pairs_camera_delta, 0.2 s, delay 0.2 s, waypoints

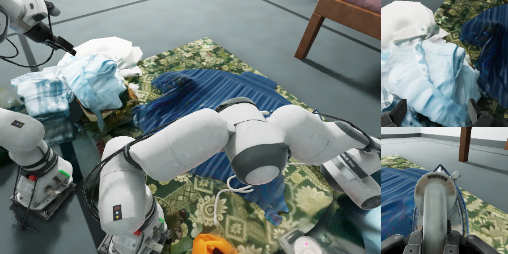R 555 54 916, 8 -47 88, 100 7 -6, 28. L -496 -302 847, 19 19 96, 91 33 -25, 89. Camera 881, 0 -63 -78

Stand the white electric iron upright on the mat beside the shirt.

R: position x=-2 y=+13 z=-10 rotation rx=+6.7 ry=+0.3 rz=-0.4 grip=-28
